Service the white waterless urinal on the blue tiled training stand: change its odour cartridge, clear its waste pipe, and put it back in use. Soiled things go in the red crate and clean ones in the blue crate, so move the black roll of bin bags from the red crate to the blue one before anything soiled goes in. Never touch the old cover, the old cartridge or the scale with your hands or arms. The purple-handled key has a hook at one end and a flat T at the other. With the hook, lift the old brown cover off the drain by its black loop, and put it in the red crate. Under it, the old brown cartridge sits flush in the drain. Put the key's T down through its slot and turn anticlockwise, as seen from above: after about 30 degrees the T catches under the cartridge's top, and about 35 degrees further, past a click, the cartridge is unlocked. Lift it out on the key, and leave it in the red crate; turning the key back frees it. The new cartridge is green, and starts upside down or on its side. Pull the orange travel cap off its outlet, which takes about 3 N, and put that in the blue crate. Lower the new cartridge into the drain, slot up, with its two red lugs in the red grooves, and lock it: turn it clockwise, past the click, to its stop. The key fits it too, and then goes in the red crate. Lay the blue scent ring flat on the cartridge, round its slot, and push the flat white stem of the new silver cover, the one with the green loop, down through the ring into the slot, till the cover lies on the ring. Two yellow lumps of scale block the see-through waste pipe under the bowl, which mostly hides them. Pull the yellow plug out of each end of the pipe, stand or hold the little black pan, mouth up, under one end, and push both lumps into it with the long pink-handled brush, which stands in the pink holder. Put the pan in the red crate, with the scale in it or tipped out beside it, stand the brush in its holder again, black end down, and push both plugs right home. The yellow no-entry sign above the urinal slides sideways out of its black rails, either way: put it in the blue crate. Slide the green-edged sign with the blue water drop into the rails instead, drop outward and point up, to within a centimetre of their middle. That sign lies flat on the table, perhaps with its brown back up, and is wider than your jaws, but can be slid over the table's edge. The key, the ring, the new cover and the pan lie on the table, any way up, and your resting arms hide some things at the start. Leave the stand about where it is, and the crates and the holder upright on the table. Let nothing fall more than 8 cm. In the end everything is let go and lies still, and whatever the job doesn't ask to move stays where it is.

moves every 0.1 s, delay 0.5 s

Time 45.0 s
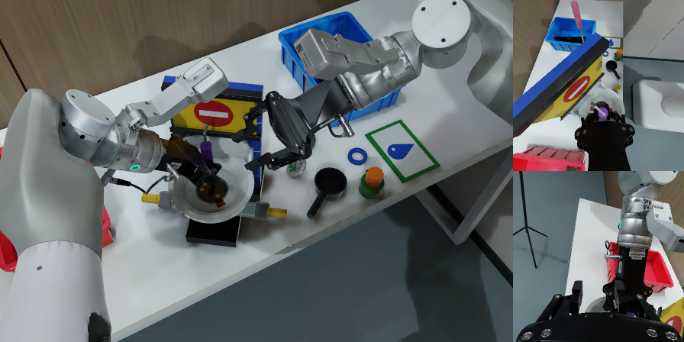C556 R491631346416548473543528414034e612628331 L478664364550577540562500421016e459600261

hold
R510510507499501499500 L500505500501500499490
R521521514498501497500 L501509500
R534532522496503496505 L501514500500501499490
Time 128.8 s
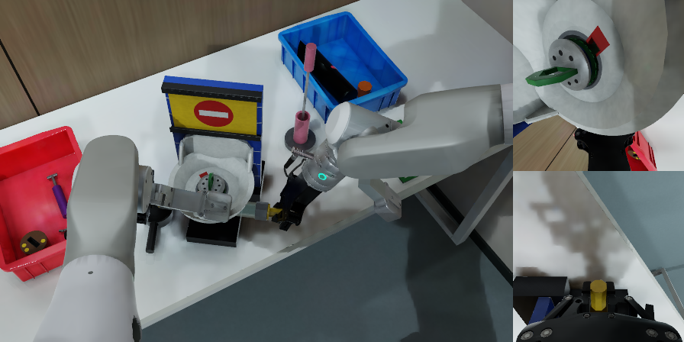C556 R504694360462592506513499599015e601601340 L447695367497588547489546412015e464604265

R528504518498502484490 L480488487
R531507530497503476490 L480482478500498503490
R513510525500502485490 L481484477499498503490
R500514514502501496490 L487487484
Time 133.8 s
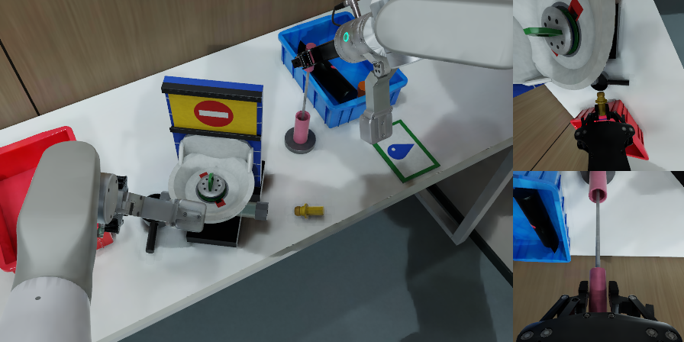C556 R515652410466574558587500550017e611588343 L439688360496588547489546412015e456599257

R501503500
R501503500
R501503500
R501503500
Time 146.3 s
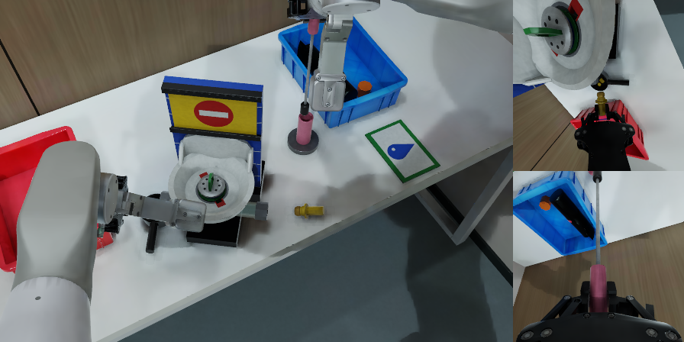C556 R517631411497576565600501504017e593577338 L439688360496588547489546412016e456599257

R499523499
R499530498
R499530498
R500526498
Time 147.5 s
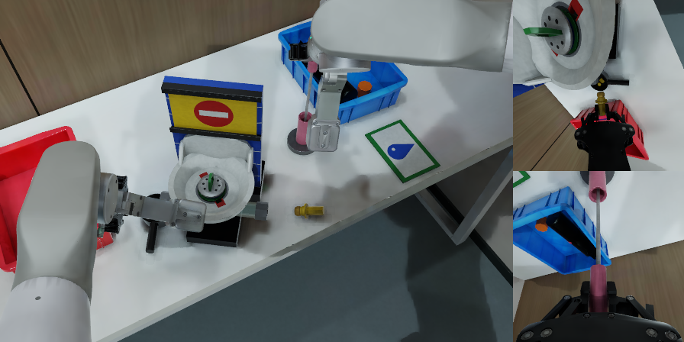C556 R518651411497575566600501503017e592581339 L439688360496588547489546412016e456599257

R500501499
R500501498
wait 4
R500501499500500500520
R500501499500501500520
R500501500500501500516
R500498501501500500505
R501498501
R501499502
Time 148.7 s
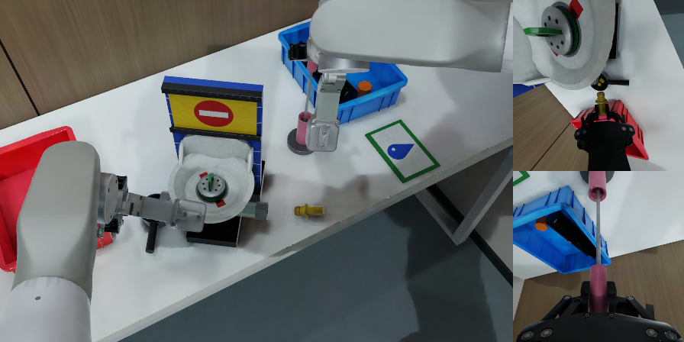C556 R518651410497575566600501503025e592581339 L439688360496588547489546412016e456599257

R501498502
R501490494
R501482486
R500499473496488497500
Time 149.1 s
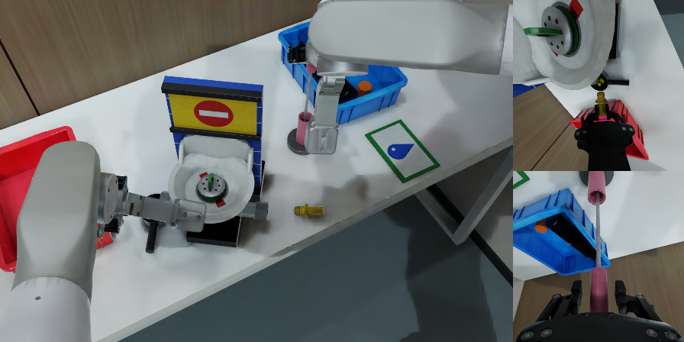C556 R518652410497575566600501503035e592581339 L439688360496588547489546412016e456599257

R501519463491475493500
R506536463489469490500
R506542467489468490500e518498504
R507545467488467489500e511502503
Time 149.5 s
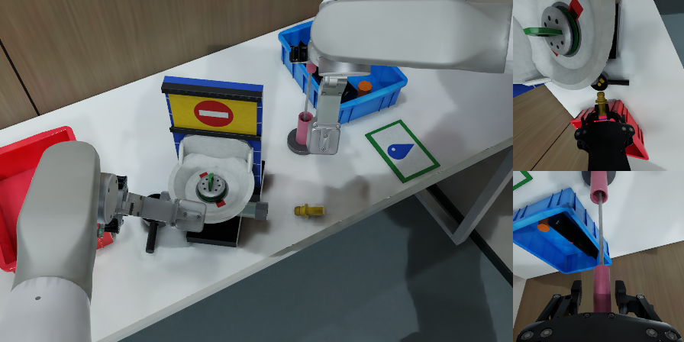C556 R518649406496576565600500506035e596579340 L439688360496588547489546412016e456599257

R507543469489467488500
R507545468488468489500
R508547468488468489500
R507547467488468488500
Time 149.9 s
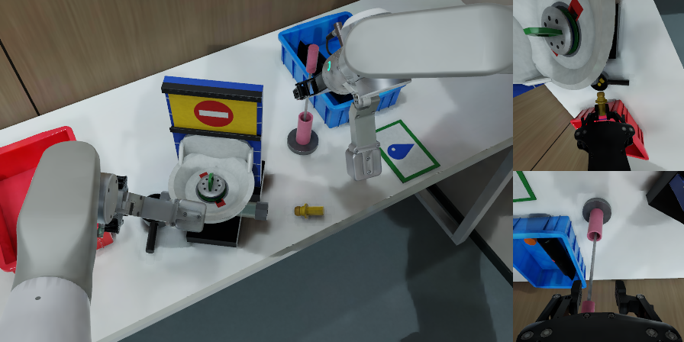C556 R519661392482585550589493544035e602578341 L439688360496588547489546412016e456599257

R507548465488468488500
R505539472491475491500
R506530480493482493500
R502515490497491497500
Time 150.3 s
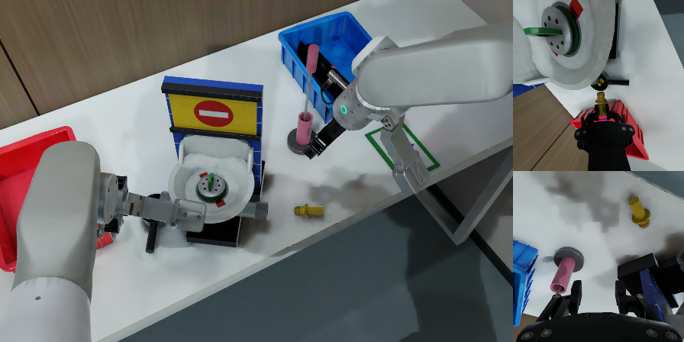C556 R521679379478594524555492583035e602581341 L439688360496588547489546412016e456599257

R501506497
R500502498
R501501498
R501501498
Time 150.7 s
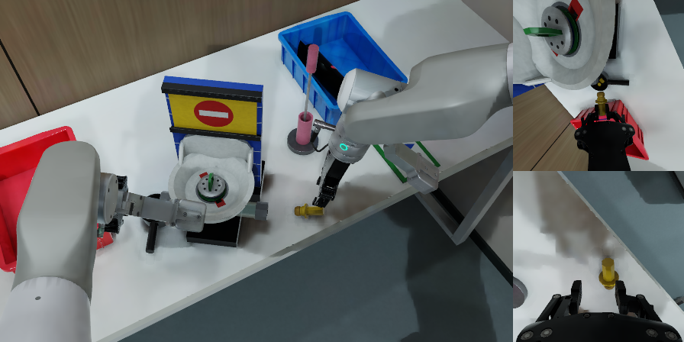C556 R523695367486599503517500599035e595586340 L439688360496588547489546412016e456599257

hold
hold
hold
hold
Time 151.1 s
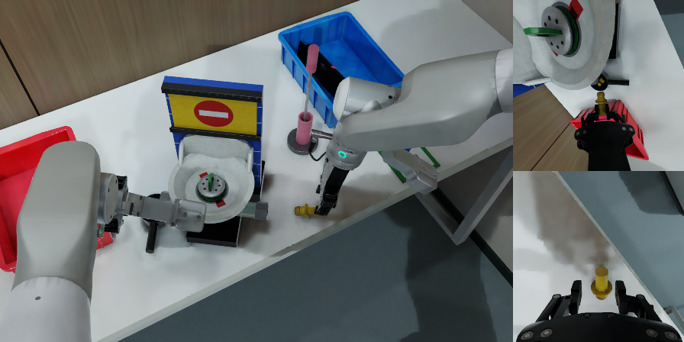C556 R523695367486599503516499599035e593586339 L439688360496588547489546412016e456599257

R500506500
R499511500
R499516499500498499500
R499519499
R499517499499498500500e500519499
R500513499e503517500
R499506498499501501465
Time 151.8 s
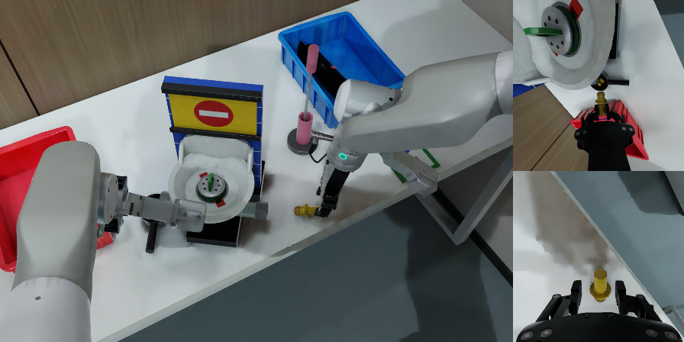C556 R523698367486599503516500599035e593589339 L439688360496588547489546412016e456599257

R499501500500500500465
R499499500500500500477
R499499500500500500486
R500499500500500500486
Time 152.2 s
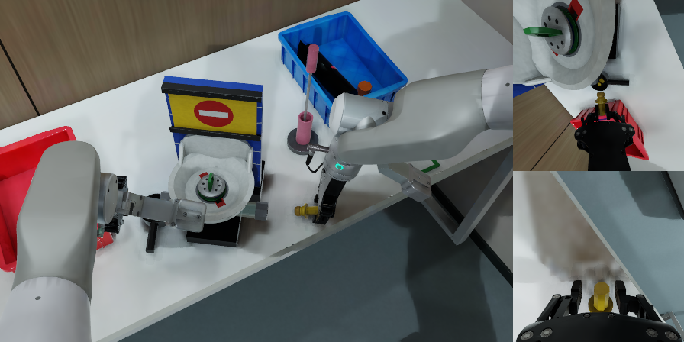C556 R523705367486599502513500599030e591593338 L439688360496588547489546412016e456599257

R500499500500500500486
hold
hold
hold
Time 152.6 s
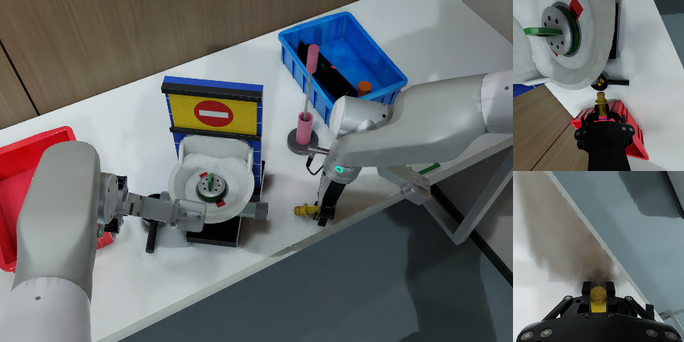C556 R523705366486599502513500599015e592594339 L439688360496588547489546412016e459601260

hold
R499490500 L503514517498500500490
R499481500 L506526532496500500490
R499486502 L513523525497501499490
R487488492501500511490 L509510509
R475485480501500522490 L500503500
R476487479499500521490 L502501500
R481494482499500516490 L502501500
R491500489500500508490 L502502500
R500502494 L502501500
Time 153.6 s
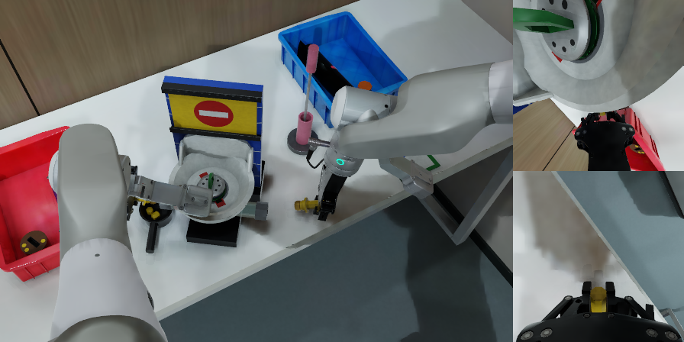C556 R519698364475597503514500599015e598592340 L440694368496590544489543410016e469605270

hold
hold
hold
hold
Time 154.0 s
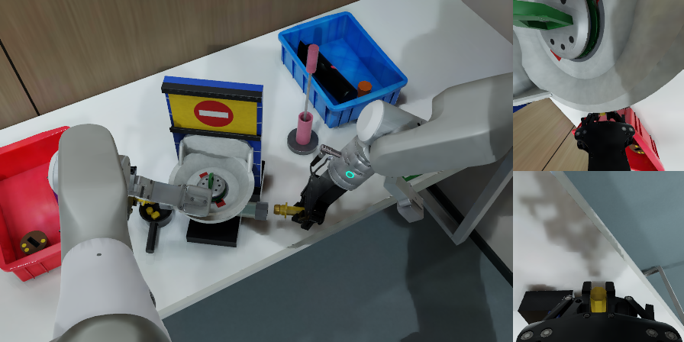C556 R512695359458591503513503599015e606592343 L440695368496590544489543410016e469606270

R498501500499500501490 L501500500
R496501500498500501490 L502500499
R496500501498500501490 L502500499
R495500500 L501499500
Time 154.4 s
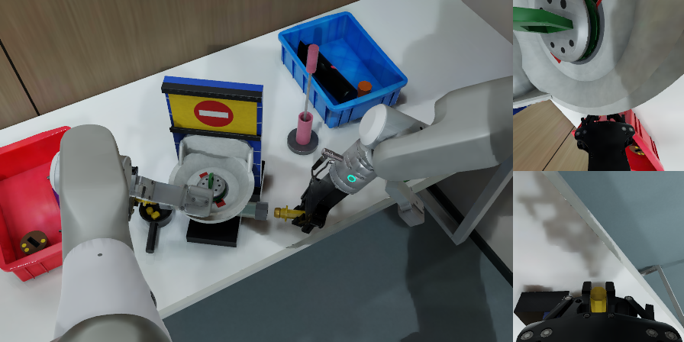C556 R512695359457590503513503599015e606592343 L441695368496590544489543410016e469606270

R494500500 L503499500
R493500500 L505498500
R491500500 L507498499
R490501500 L508498499
R491500500 L509499500
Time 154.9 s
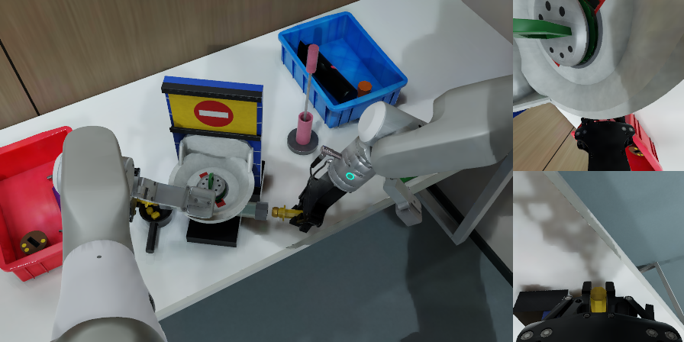C556 R511695359456590501513505599015e605593342 L442695368496590543489543410016e468605269

R494500501 L511500501
R495500501 L513500501
R494499501 L515500501
R494499501 L517501501
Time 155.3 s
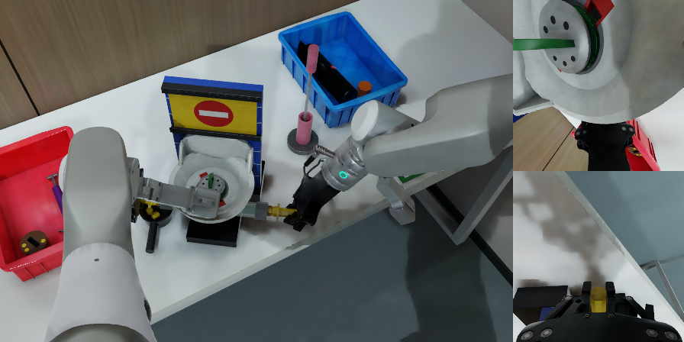C556 R507695359456590501513505599015e603594342 L443695367495590544490543410016e466605268

R494499501 L519502501
R496499501 L519502502500503499490
R497499500 L518502502500503499490
R497499500 L518503502499503498490
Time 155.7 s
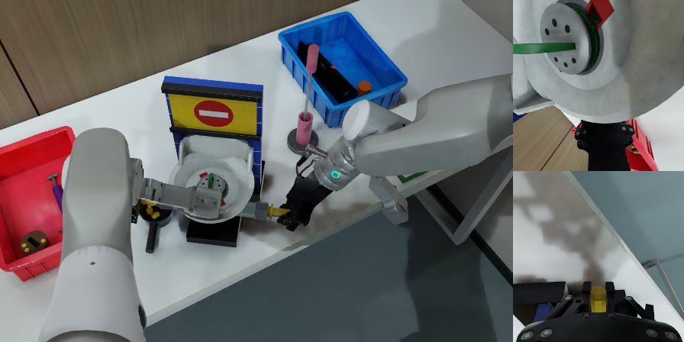C556 R506695359456590501513505599015e601594341 L443694367494590544491543410016e465604267

R497499500 L518503502499504497490
R497499500 L518503502500504497490
R497499500 L517503502500503498490
R497498500 L517504502499503498490
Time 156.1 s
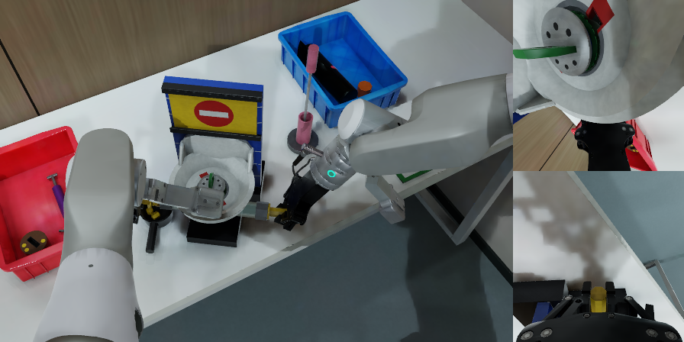C556 R505695360457590501513505599015e599594341 L443694366492589544491543410015e464604266

R497498500 L517504502499503498490
R497499500 L517503503500503498490
R497499500 L517503502500503498490
R497498500 L517503502500503498490
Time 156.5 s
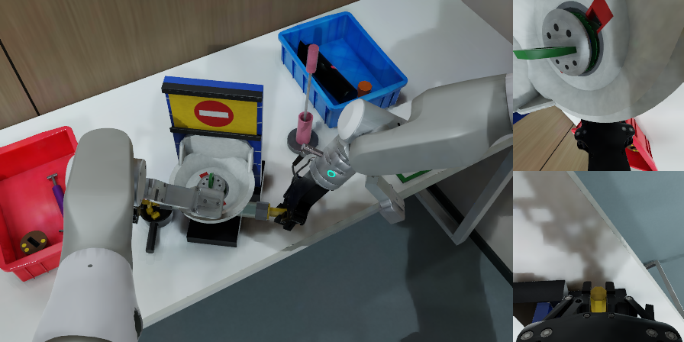C556 R505695360457590501513505599015e599594341 L443694366492589544491543410015e464603266

R497498500 L517503502499504498490
R497499500 L517503502499504498490
R497499500 L517503503500503498490
R497498500 L517504503500503498490
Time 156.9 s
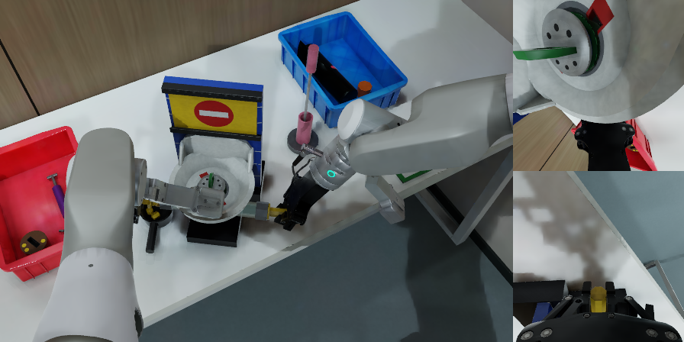C556 R505695360457590501513506599015e599594341 L443694366492590544491543410015e464603266

R497498500 L517504502500503498490
R498499500 L514503502500503498490
R500500500 L511503502500503498490
L507502502
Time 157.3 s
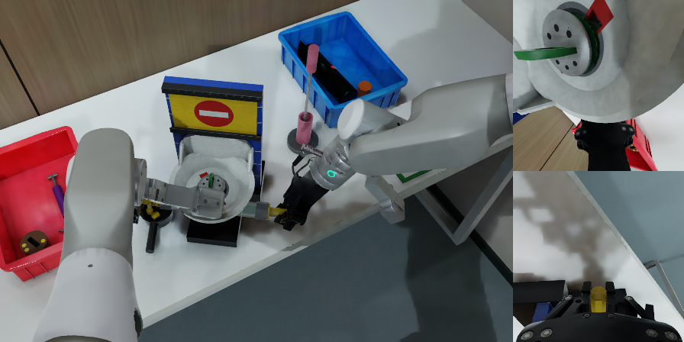C556 R505695360457590501513506599015e599594341 L443694366492590544491543410015e464603266

L502502502499501499490
L498501501
L494500500500499501490
L492500499
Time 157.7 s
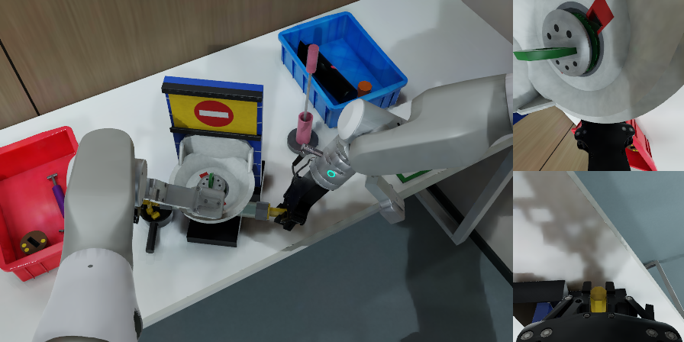C556 R505695360457590501513506599015e599594341 L443694366493590544490543410015e464604266

L492500499
L494500500
L499501500
L502502500
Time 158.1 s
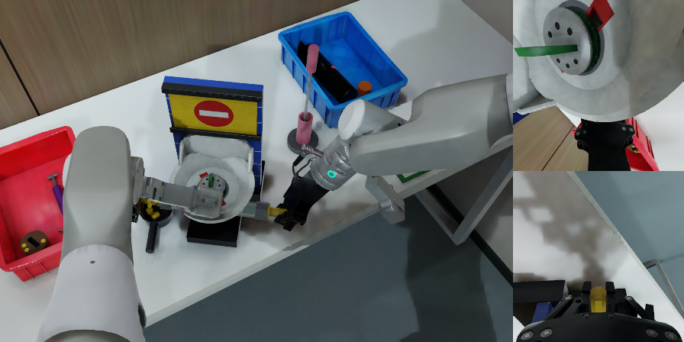C556 R505695360456590501513505599015e600594341 L443694367493590543491543410015e465604267

hold
hold
hold
hold
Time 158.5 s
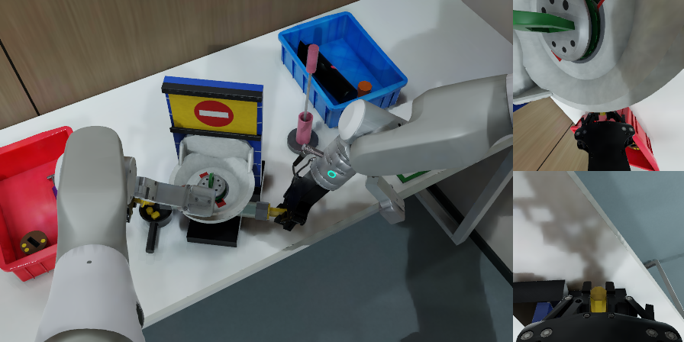C556 R505695360456590501513505599015e600594341 L440693367492590544491543410015e465604267

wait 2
L501501501
L503501502500501499490
L503502502
L502502502500501498490
L505501501
L506500500
L508499499
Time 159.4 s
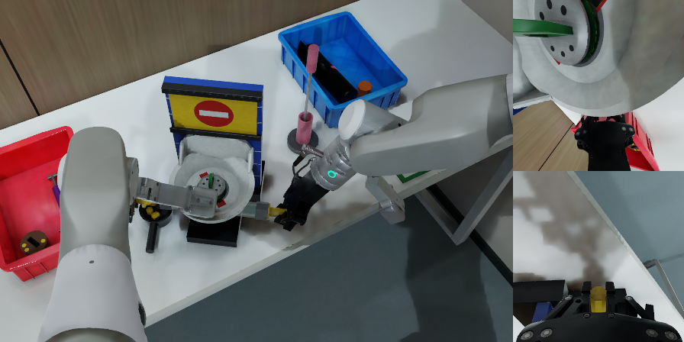C556 R505695360456590501513505599015e600594341 L441694367493590543490543410015e466604268

L508498499
L507497500
L509497501
R499500500 L511498502
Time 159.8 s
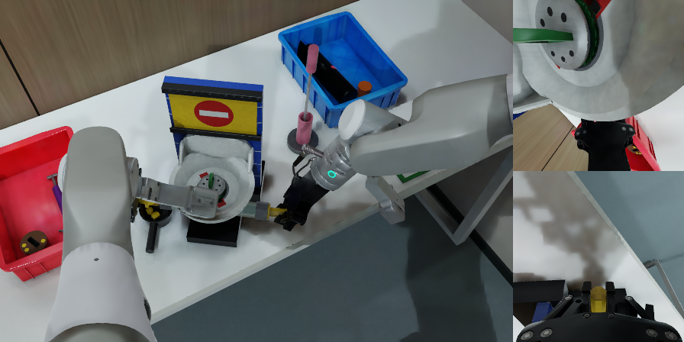C556 R505695360456590501513505599015e600594341 L443695367495590543490543410015e466605268

R498500501 L512498502
R497500501 L514498502
R496500501 L515498502
R496500501 L514499503
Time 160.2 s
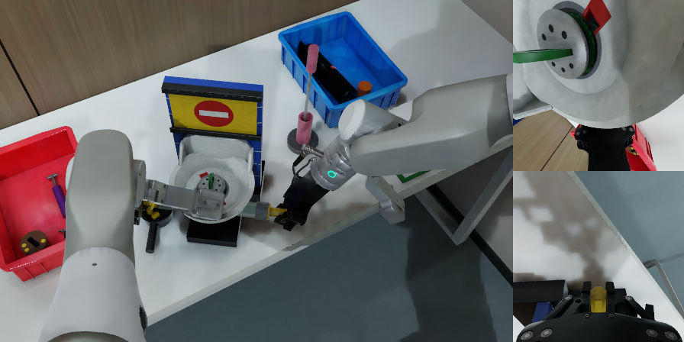C556 R505695360456590501513505599015e600594341 L444695366493590543491543410016e465604266

R497500501 L508498503
R497500501 L508498503
R497500501 L508498503
R497500501 L508498503
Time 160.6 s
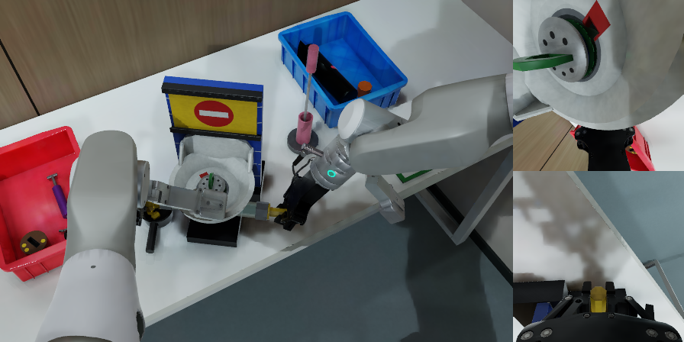C556 R505695360457590500513506599015e599594341 L446695366493590543491542410016e464604266

R497500501 L508498503
R497500501 L508498503
R497500501 L508498503
R497500501 L508498503
R497500501 L508498503
R497500501 L507498503
R497500501 L507498503
R497500501 L507498503
R498500500500500500490 L504498503
R499500500 L501498503
L496499503
L491499503500499500490
L486499502
L482500499
L483500498
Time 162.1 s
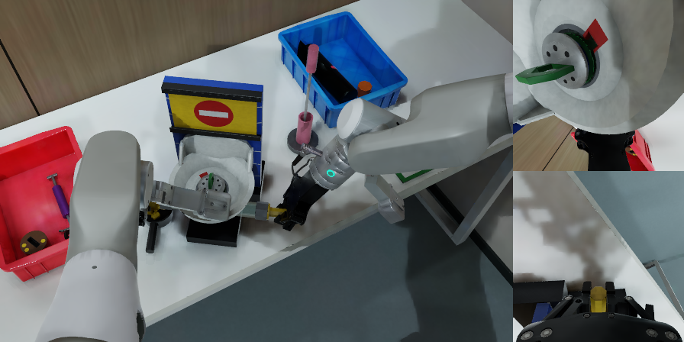C556 R505695360457590500513506599015e599594341 L446695366494590543490542410016e465604266

L487501498
L492501498
L494501498
L494501498
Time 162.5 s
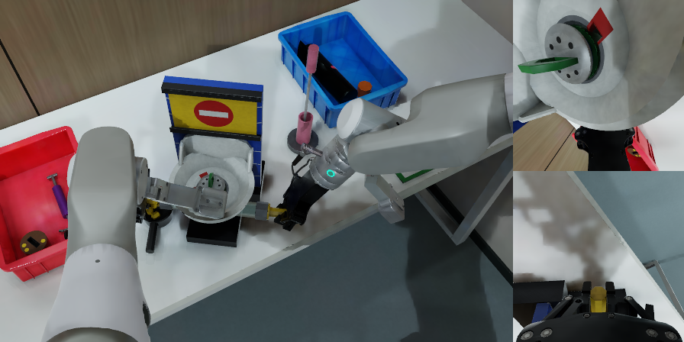C556 R505695360457590500513506599015e599594341 L444695367495590543490543410015e466605268

L493501498
L494501498
L495501498
L496501498
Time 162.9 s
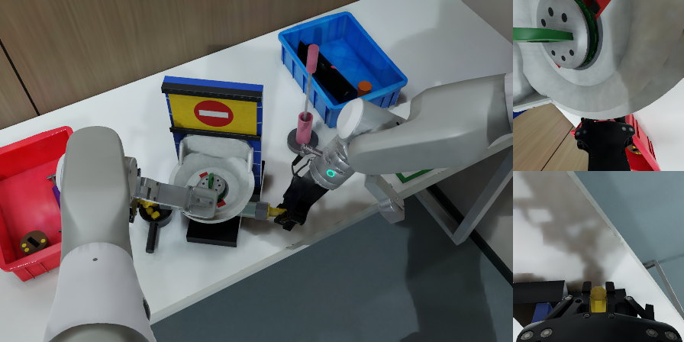C556 R505695360457590500513506599015e599594341 L442695367495590543490543410015e467605268

L496500498
L497500499
hold
hold
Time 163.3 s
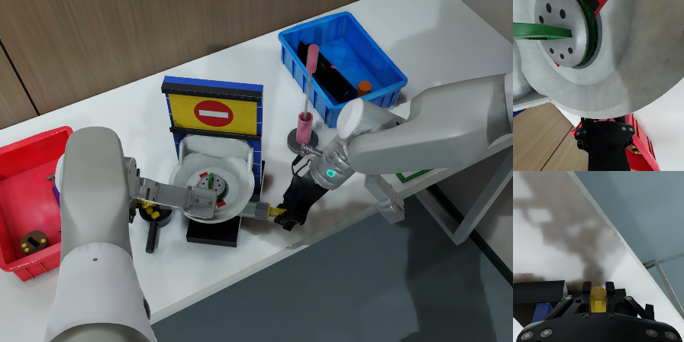C556 R505695360457590500513506599015e599594341 L441695367495590543490542410015e467605268

hold
hold
L502500501
L504500502
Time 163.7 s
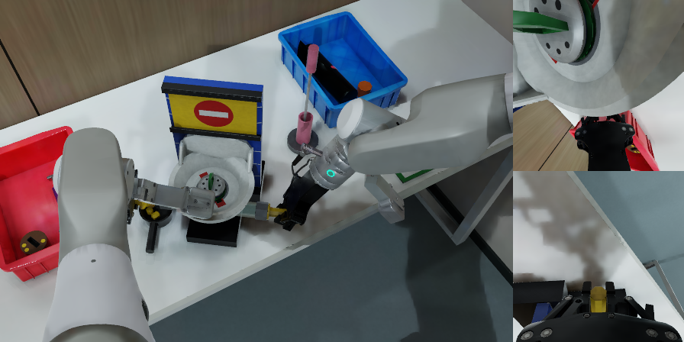C556 R505695360457590500513506599015e599594341 L440695367494590543491542410015e467605268

L504499502
L504499502501501500490
L505499501
L504499500
L505498499
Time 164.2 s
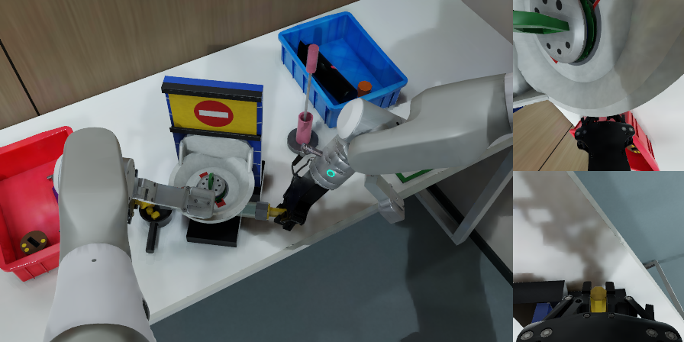C556 R505695360457590500513506599015e599594341 L441695367494590543491542410015e467605268

L507498499
L505498499
L503498500
L503497500
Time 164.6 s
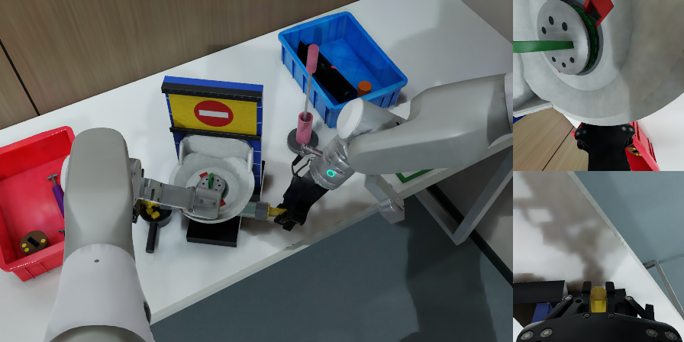C556 R505695360457590500513506599015e599594341 L444695367495590544490543410015e466605268

R497500501 L504497500
R497500501 L506498500
R496500501 L508499500
R496500501 L508499501
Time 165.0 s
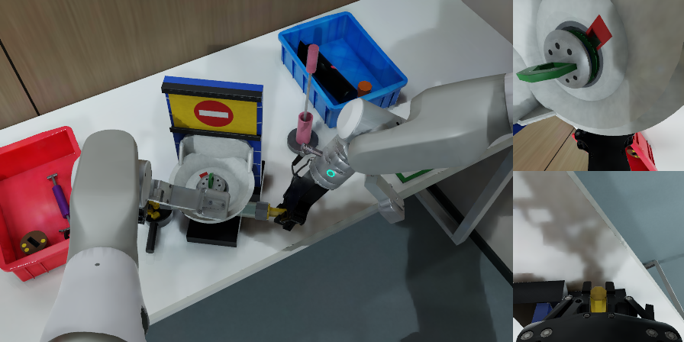C556 R505695360457590500513506599015e599594341 L446695367494590544490543410015e465604266

R496500501 L507499501
R496500501 L507499501
R496500501 L507499501
R496500501 L507499501
